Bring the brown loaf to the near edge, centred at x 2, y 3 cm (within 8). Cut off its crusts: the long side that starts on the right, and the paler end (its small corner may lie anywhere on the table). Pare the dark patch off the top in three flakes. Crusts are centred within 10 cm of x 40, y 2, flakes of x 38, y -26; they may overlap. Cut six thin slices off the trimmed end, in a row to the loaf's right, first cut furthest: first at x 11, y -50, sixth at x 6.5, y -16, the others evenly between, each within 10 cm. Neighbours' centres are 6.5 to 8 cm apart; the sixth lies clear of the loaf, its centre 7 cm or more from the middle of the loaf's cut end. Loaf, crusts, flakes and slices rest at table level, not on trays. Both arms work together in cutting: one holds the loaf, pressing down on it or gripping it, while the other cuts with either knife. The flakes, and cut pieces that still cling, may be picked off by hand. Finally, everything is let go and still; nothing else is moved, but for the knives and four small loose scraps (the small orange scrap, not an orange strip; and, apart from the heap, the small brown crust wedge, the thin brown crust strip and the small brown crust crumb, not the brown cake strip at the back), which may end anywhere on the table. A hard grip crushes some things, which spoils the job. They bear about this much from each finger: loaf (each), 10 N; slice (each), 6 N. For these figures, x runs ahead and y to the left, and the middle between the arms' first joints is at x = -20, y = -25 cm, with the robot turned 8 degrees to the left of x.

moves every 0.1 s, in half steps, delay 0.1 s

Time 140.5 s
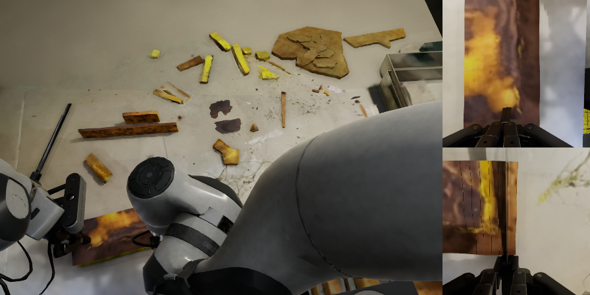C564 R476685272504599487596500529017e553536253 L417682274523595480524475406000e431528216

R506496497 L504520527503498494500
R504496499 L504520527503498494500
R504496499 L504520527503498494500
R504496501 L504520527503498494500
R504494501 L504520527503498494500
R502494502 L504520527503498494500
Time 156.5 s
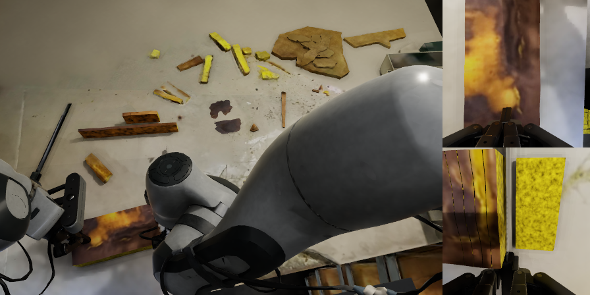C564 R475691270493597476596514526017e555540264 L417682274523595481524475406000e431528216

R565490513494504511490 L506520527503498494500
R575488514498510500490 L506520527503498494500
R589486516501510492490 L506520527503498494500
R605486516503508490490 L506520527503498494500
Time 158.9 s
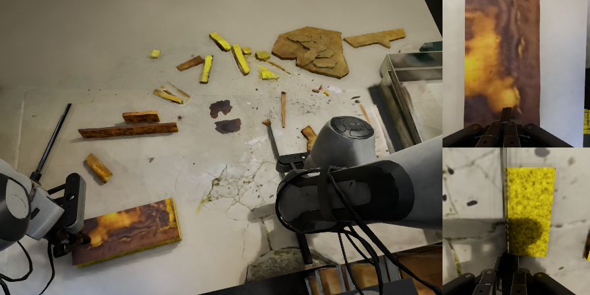C564 R547692288495597477598510519017e575528246 L417682274523595481524475406000e431528216

R542486486501496494490 L506520527503498494500
R540486485501498494490 L506520527503498494500
R540486487501498494490 L506520527503498494500
R540486487 L506520527503498494500
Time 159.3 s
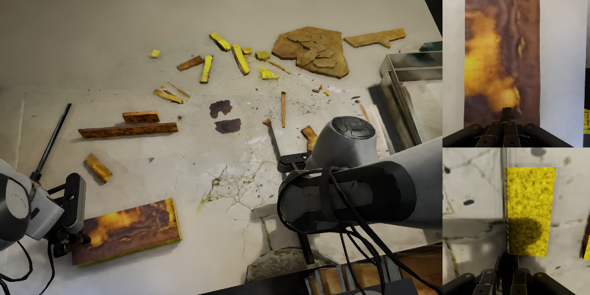C564 R548692288495597477598509519017e575528245 L417682274523595481524475406000e431528216

R536488489 L506520527503498494500
R525488495 L506520527503498494500
R512488502 L506520527503498494500
R501490508 L506520527503498494500
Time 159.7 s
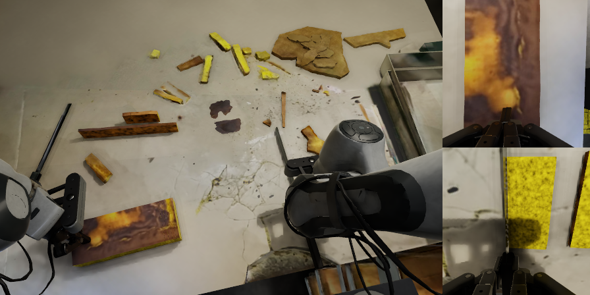C564 R553691285498597476598507520017e575528242 L417682274523595481524475406000e431528216

R495494509 L506520527503498494500
R493498507 L506520527503498494500
R492502503 L506520527503498494500
R492502501 L506520527503498494500
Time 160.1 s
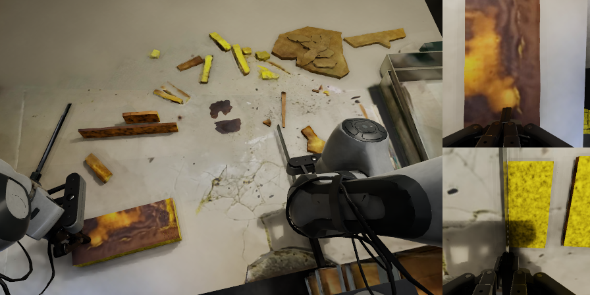C564 R554690286498597477598506521017e574527239 L417682274523595481524475406000e431528216

R492502501 L506520527503498494500
R492502501 L506520527503498494500
R492502501 L506520527503498494500
R492502501 L506520527503498494500
R494502501 L506520527503498494500
R494502501 L506520527503498494500
R494504499 L506520527503498494500
R494504499 L506520527503498494500
R496504499 L506520527503498494500
R496504497 L506520527503498494500
R496504497 L506520527503498494500
R496504497 L506520527503498494500
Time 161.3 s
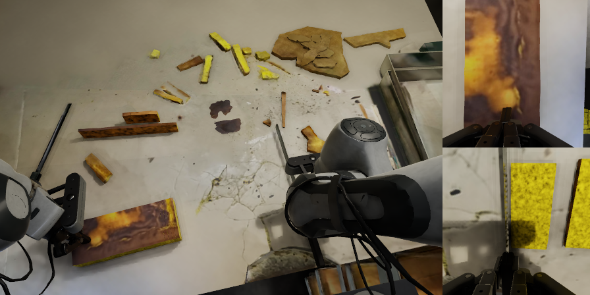C564 R553690286498597477598507521017e574527240 L417682274523595481524475406000e431528216

L506520527503498494500
L506520527503498494500
L506520527503498494500
L506520527503498494500
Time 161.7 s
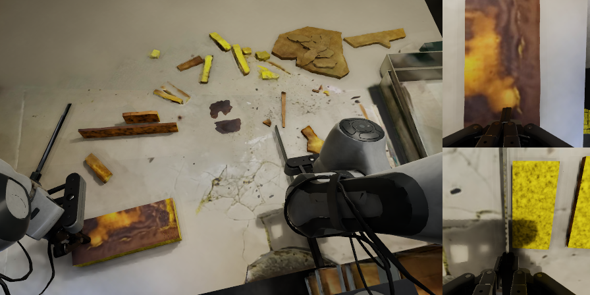C564 R553690286498597476598507521017e574528241 L417682274523595481524475406000e431528216

L506520527503498494500
L506520527503498494500
R492482501 L506520527503498494500
R484464500 L506520527503498494500
R451452491502500500490 L506520527503498494500
R425444486504498499490 L506520527503498494500
R386442476509496495490 L506520527503498494500
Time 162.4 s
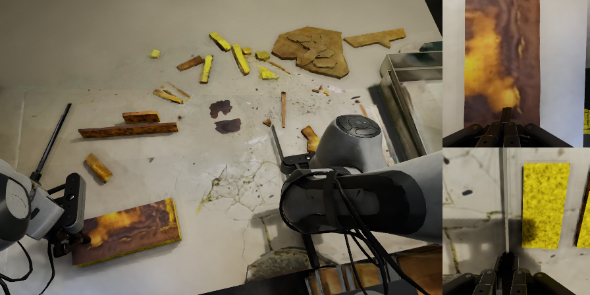C564 R546687286496597475597509520017e573527238 L417682274523595481524475406000e431528216

R357442466511496491490 L506520527503498494500
R338446460511498491490 L506520527503498494500
R332448459509498493490 L506520527503498494500
R332450461507498495490 L506520527503498494500
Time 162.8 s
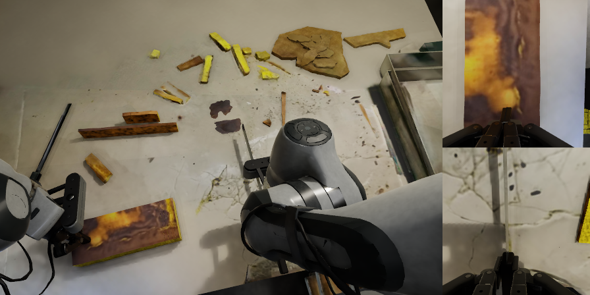C564 R525682281499598479597506523017e571527232 L417682274523595481524475406000e431528216

R333454467507498493490 L506520527503498494500
R337462470505498493490 L506520527503498494500
R337468470503498494490 L506520527503498494500
R352486472 L506520527503498494500
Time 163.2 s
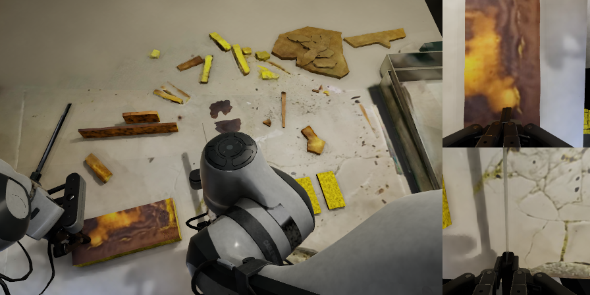C564 R496673274502599486597501525017e568528235 L417682274523595481524475406000e431528216

R370500476497500495490 L506520527503498494500
R396520482496500497490 L506520527503498494500
R415536484 L506520527503498494500
R439540492 L506520527503498494500
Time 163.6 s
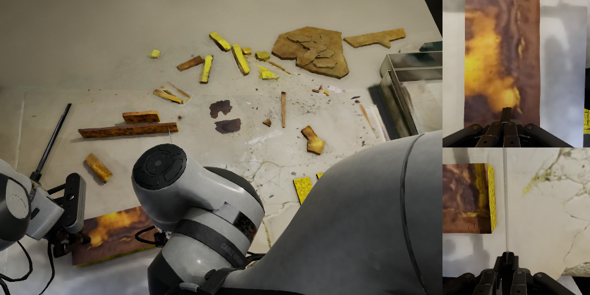C564 R480673271503599487597501526017e564531247 L417682274523595481524475406000e431528216

R452540496500500498490 L506520527503498494500
R467532502 L506520527503498494500
R479526505 L506520527503498494500
R487520508 L506520527503498494500
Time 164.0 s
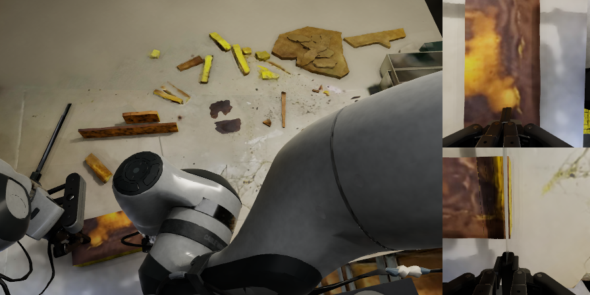C564 R473679268504599484597500526017e559536259 L417682274523595481524475406000e431528216

R492518511 L506520527503498494500
R494512511 L506520527503498494500
R495506509 L506520527503498494500
R495506509 L506520527503498494500
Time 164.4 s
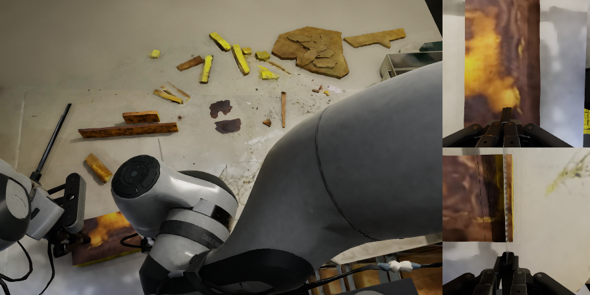C564 R473681268504599484597500525017e558537260 L417682274523595481524475406000e431528216

R495506509 L506520527503498494500
R495506509 L506520527503498494500
R495506509 L506520527503498494500
R495506509 L506520527503498494500
R497504508 L506520527503498494500
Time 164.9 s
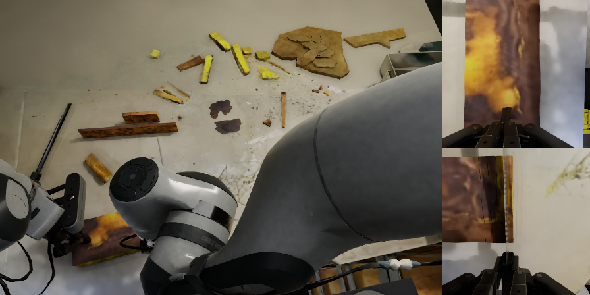C564 R473681269504599486597499526017e558537260 L417682274523595481524475406000e431528216

R497504508 L506520527503498494500
R497504506 L506520527503498494500
R499504506 L506520527503498494500
R499504504 L506520527503498494500
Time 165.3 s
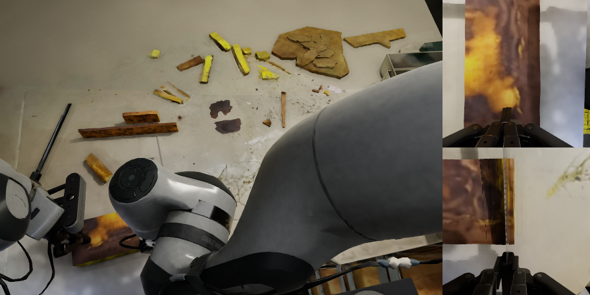C564 R472681269504599487597499526017e557537261 L417682274523595481524475406000e431528216

R499504504 L506520527503498494500
R494506503 L506520527503498494500
R488510502 L506520527503498494500
R481512504 L506520527503498494500
R475514503 L506520527503498494500
R475514503 L506520527503498494500
R476512499 L506520527503498494500
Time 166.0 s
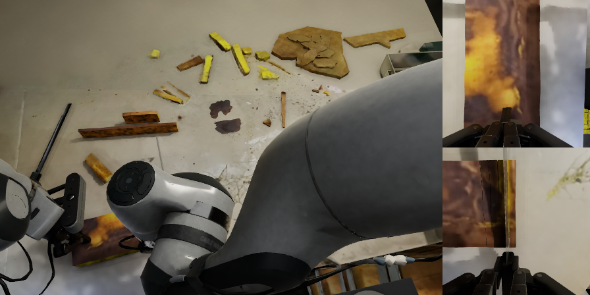C564 R472683270505599488597498526017e556538262 L417682274523595481524475406000e431528216

R478510497 L506520527503498494500
R480510495 L506520527503498494500
R487506492 L506520527503498494500
R493502491 L506520527503498494500
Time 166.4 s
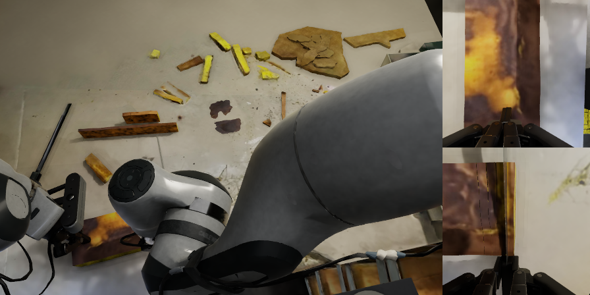C564 R472685271505599487597498525017e555540264 L417682274523595481524475406000e431528216

R493498491 L506520527503498494500
R493496489 L506520527503498494500
R493494489 L506520527503498494500
R493494489 L506520527503498494500
R493494489 L506520527503498494500
R493494489 L506520527503498494500
R493494489 L506520527503498494500
R493494489 L506520527503498494500
R495502489494498513490 L506520527503498494500
R496510487489496523490 L506520527503498494500
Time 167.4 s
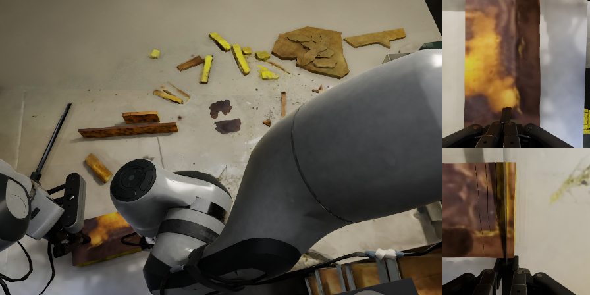C564 R471686271505599486597499525017e555540265 L417682274523595481524475406000e431528216

R498514486483496536490 L506520527503498494500
R498514484480496546490 L506520527503498494500
R502512484480496542490 L506520527503498494500
R502512484484498532490 L506520527503498494500
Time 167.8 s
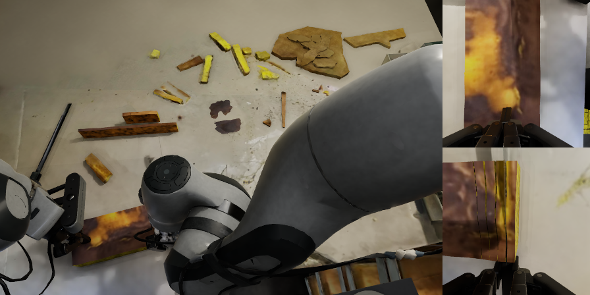C564 R471688271487597481595518526017e559541269 L417682274523595481524475406000e431528216

R502512482486498516490 L506520527503498494500
R503512480489498507490 L506520527503498494500
R501512478493498489490 L506520527503498494500
R503510480498498473490 L506520527503498494500
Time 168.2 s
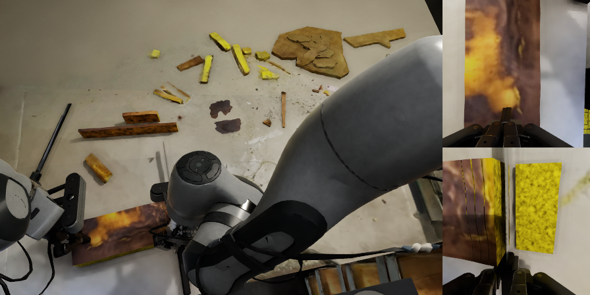C564 R472690270481596477594525525017e562543273 L417682274523595481524475406000e431528216

R500510482500498470490 L506520527503498494500
R500504488502498472490 L506520527503498494500
R503508490503498478490 L506520527503498494500
R505512493502498484490 L506520527503498494500
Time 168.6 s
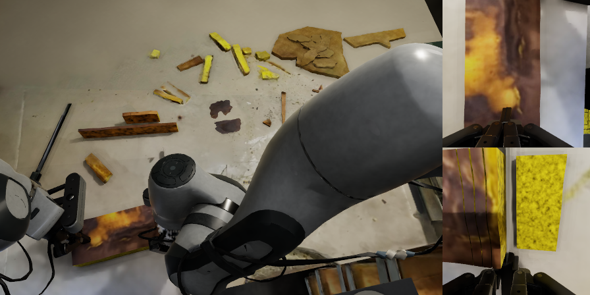C564 R472692269492597477596513525018e557543271 L417682274523595481524475406000e431528216

R505516493502498486490 L506520527503498494500
R505520493502498488490 L506520527503498494500
R507510495499498492490 L506520527503498494500
R506502497499498494490 L506520527503498494500
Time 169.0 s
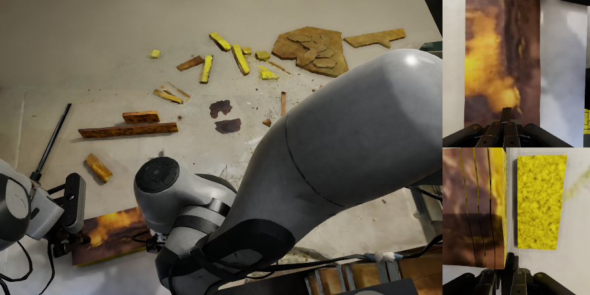C564 R471692269498598479596507526018e554543269 L417682274523595481524475406000e431528216

R512496500496498499490 L506520527503498494500
R518492500496498501490 L506520527503498494500
R526490504493498509490 L506520527503498494500
R536490505490498515490 L506520527503498494500
R543490508489500521490 L506520527503498494500
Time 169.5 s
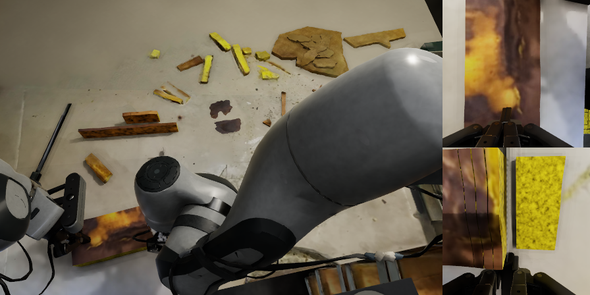C564 R472692269497598479596509526017e555543270 L417682274523595481524475406000e431528216

R552490507489500523490 L506520527503498494500
R565490511492504511490 L507520525503498494500
R575490512496508499490 L507520525503498494500
R583488513499510494490 L507520525503498494500
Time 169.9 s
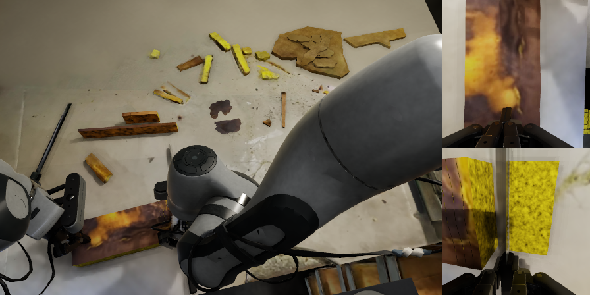C564 R478692272486596474595520523017e563542273 L417682274523595481524475406000e431528216

R589486514501508490490 L506520527503498494500
R615486518504504488490 L506520527503498494500
R634486520506502489490 L506520527503498494500
R646486522506500489490 L506520527503498494500
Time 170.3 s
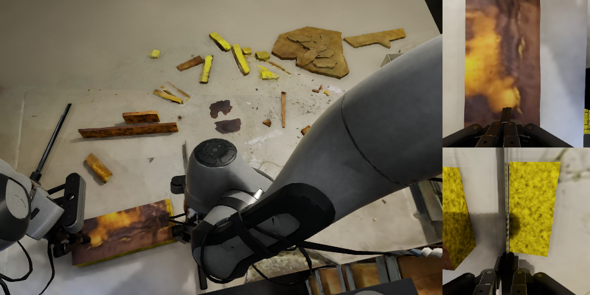C564 R486691274487595473597519518017e568540271 L417682274523595481524475406000e431528216

R650486523506498487490 L507520525503498494500
R649488520506498487490 L507520525503498494500
R647490518506496487490 L507520525503498494500
R647492518506496487490 L507520525503498494500
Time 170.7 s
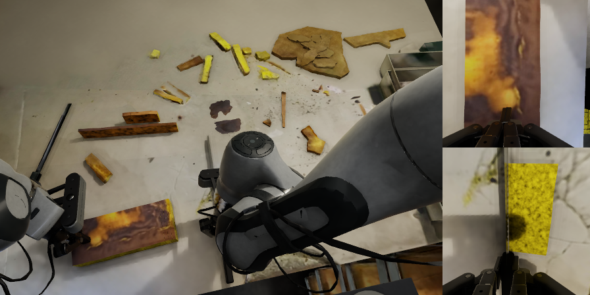C564 R503691278487596473597518518017e574535265 L417682274523595481524475406000e431528216

R647494518506496485490 L507520525503498494500
R647496518506496483490 L507520525503498494500
R645496516506498483490 L507520525503498494500
R627496513506498485490 L507520525503498494500
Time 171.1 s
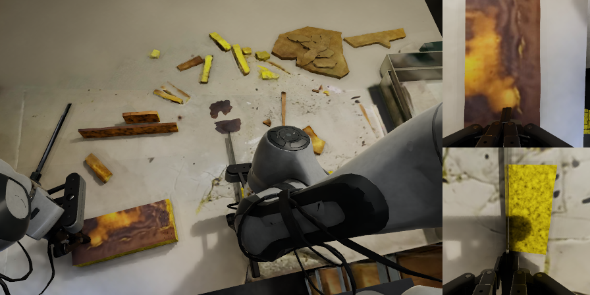C564 R516690281489596474597516518017e575531256 L417682274523595481524475406000e431528216

R613496511506496485490 L507520525503498494500
R592498506506496485490 L507520525503498494500
R576500502504498486490 L507520525503498494500
R557498498501498490490 L507520525503498494500
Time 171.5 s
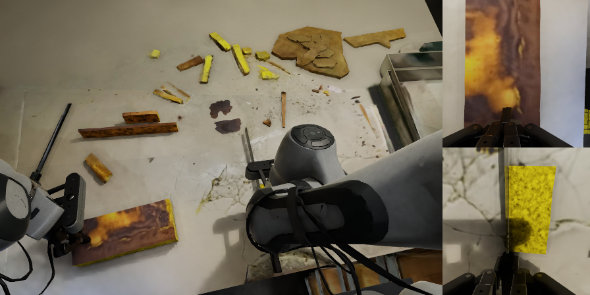C564 R528691283493597477598511519017e573529248 L417682274523595481524475406000e431528216

R545498496501498492490 L507520525503498494500
R539496497499498494490 L507520525503498494500
R537496497499498494490 L507520525503498494500
R534496499499498494490 L507520525503498494500
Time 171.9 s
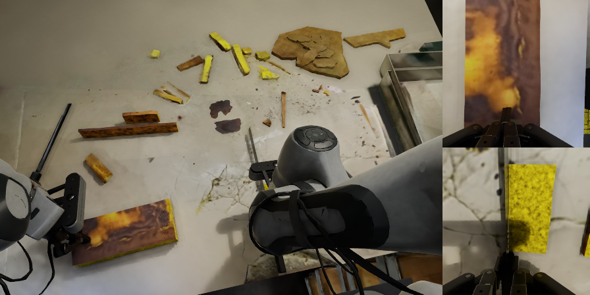C564 R530691283494597477598510519017e572529246 L417682274523595481524475406000e431528216

R535496497499498494490 L507520525503498494500
R530496500501498494490 L507520525503498494500
R524496503 L507520525503498494500
R514496504 L507520525503498494500
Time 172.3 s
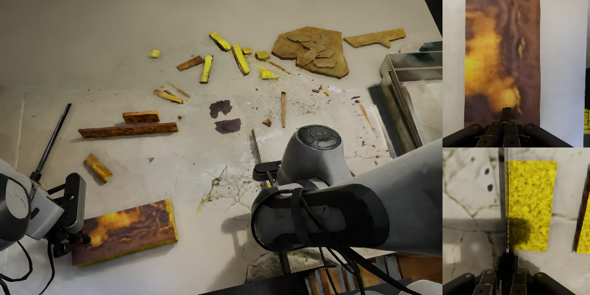C564 R534691282496597476598509519017e571529245 L417682274523595481524475406000e431528216

R506496503 L507520525503498494500
L507520525503498494500
L507520525503498494500
R494502499 L507520525503498494500
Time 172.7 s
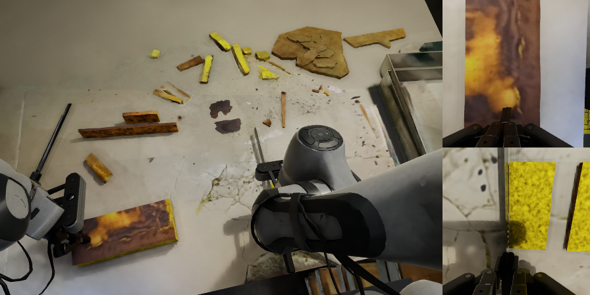C564 R535690283498597478598506520017e569528241 L417682274523595481524475406000e431528216

R494502497 L507520525503498494500
R494502497 L507520525503498494500
R494502497 L507520525503498494500
R494502497 L507520525503498494500
R494502497 L507520525503498494500
R494502497 L507520525503498494500
R494502497 L507520525503498494500
R494502497 L507520525503498494500
R494502497 L507520525503498494500
R494502497 L507520525503498494500
R494502497 L507520525503498494500
R496500499 L507520525503498494500
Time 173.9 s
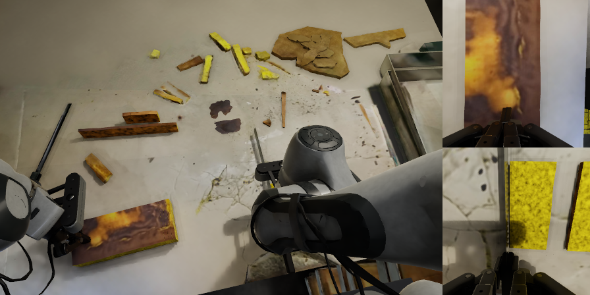C564 R535690283498597477598507520017e569528241 L417682274523595481524475406000e431528216

L507520525503498494500
R497500504 L507520525503498494500
R497500504 L507520525503498494500
R497500504 L507520525503498494500
L507520525503498494500
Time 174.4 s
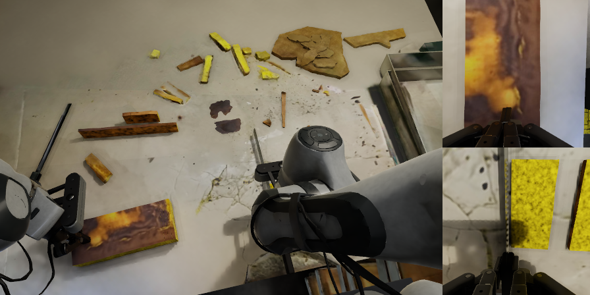C564 R535691282498597477598507520017e570528242 L417682274523595481524475406000e431528216

L507520525503498494500
L507520525503498494500
R492482501 L507520525503498494500
R484464498 L507520525503498494500
R456450494 L507520525503498494500
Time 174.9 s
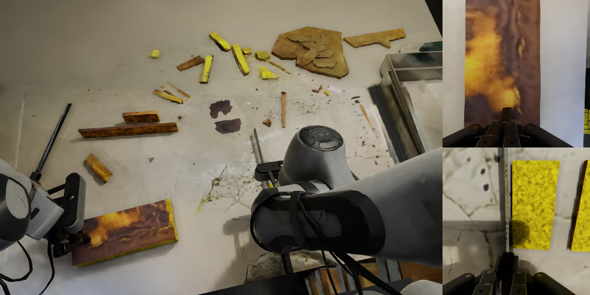C564 R533690282494597475598510518017e569528240 L417682274523595481524475406000e431528216

R438440494507494493490 L507520525503498494500
R401438488512492487490 L507520525503498494500
R372440478514492486490 L507520525503498494500
R350442472514494486490 L507520525503498494500
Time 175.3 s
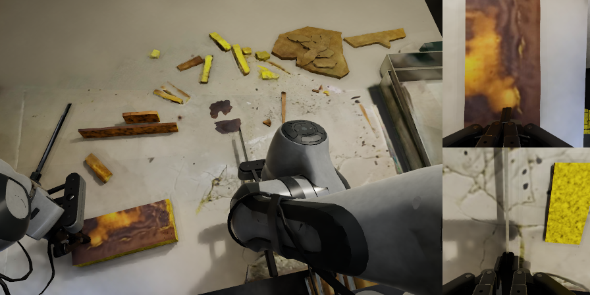C564 R518683280494597476597511521017e566529233 L417682274523595481524475406000e431528216

R343446467514492484490 L507520525503498494500
R366456476512494484490 L507520525503498494500
R399466484508496489490 L507520525503498494500
R395466486501498492490e445518476 L507520525503498494500
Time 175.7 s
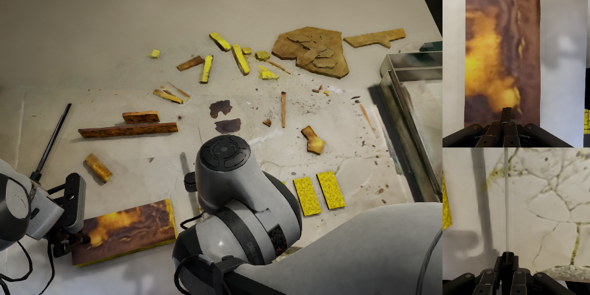C564 R494676273501599484597504526017e562530230 L417682274523595481524475406000e431528216

R396474490501498494490e424530449 L507520525503498494500
R395486488503500490490 L507520525503498494500
R416516493508500487490 L507520525503498494500
R436544495512498484490 L507520525503498494500
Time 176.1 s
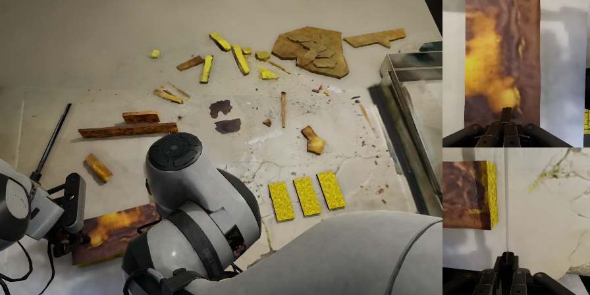C564 R477670269497598481596508526017e555532227 L417682274523595481524475406000e431528216

R459560503512498484490 L507520525503500494500
R473562508510498485490 L507520525503498494500
R486554512508498487490 L507520525503498494500
R494544513503498490490 L507520525503498494500
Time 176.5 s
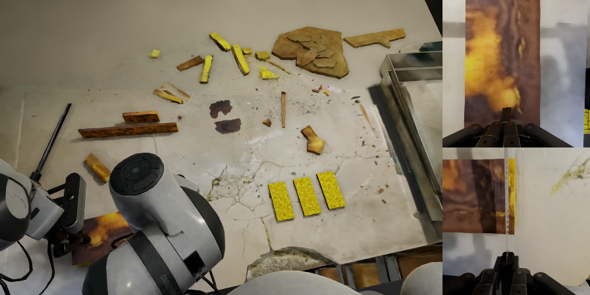C564 R470676268500599485596504526017e546537220 L417682274523595481524475406000e431528216

R498536512501498492490 L507520525503498494500
R501532508501498494490 L507520525503498494500
R503526508501498494490 L507520525503498494500
R503520506 L507520525503498494500
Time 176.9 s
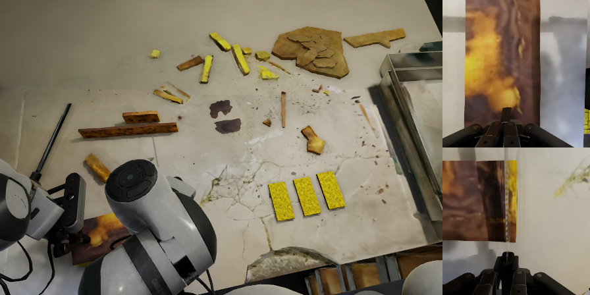C564 R470679269501599487596503527017e542540218 L417682274523595481524475406000e431528216

R501518508 L507520525503498494500
R501518508 L507520525503498494500
R501518508 L507520525503498494500
R503518506 L507520525503498494500
R503516506 L507520525503498494500
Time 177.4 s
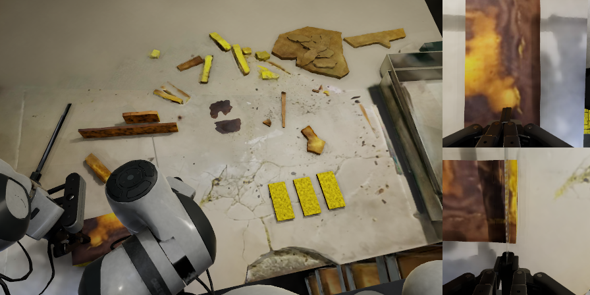C564 R470680269502599487596502527017e540540218 L417682274523595481524475406000e431528216

R501512504 L507520525503498494500
R499506504 L507520525503498494500
R501506504 L507520525503498494500
R501504504 L507520525503498494500
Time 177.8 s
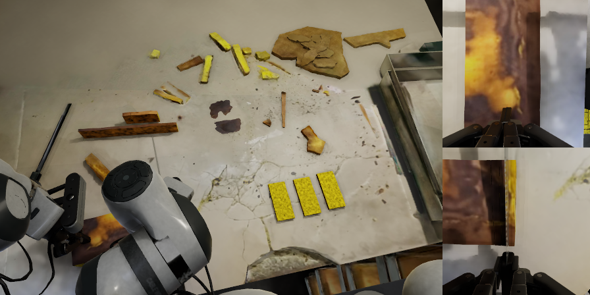C564 R470681269504599486596500528017e539542217 L417682274523595481524475406000e431528216

R501504504 L507520525503498494500
R501504504 L507520525503498494500
R494508503 L507520525503498494500
R488510502 L507520525503498494500
R484512502 L507520525503498494500
R478514501 L507520525503498494500
R478512499 L507520525503500494500
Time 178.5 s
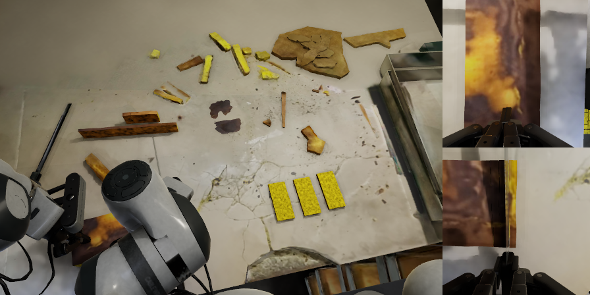C564 R470682269504599486596500527017e538543216 L417682274523595481524475406000e431528216

R478508497 L507520525503500494500
R480506495 L507520525503500494500
R480506495 L507520525503498494500
R487500492 L507520525503498494500
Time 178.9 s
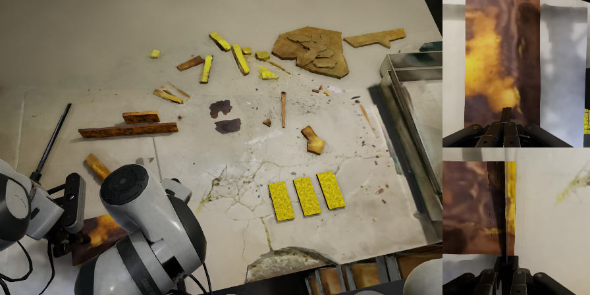C564 R470685270506599487596498527017e535545215 L417682274523595481524475406000e431528216

R493496493 L507520525503498494500
R493492491 L507520525503498494500
R493490491 L507520525503498494500
R493490491 L507520525503498494500
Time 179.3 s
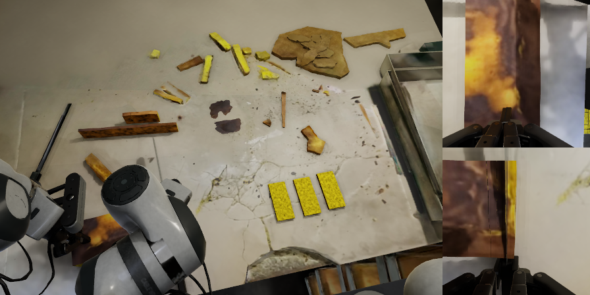C564 R470686270506599487596498528017e534546215 L417682274523595481524475406000e431528216

R493490491 L507520525503498494500
R493490491 L507520525503498494500
R493490491 L507520525503498494500
R493490491 L507520525503498494500
R493490491 L507520525503498494500
R493490491 L507520525503498494500
R493490491 L507520525503498494500
R493490491 L507520525503498494500
R493490491 L507520525503498494500
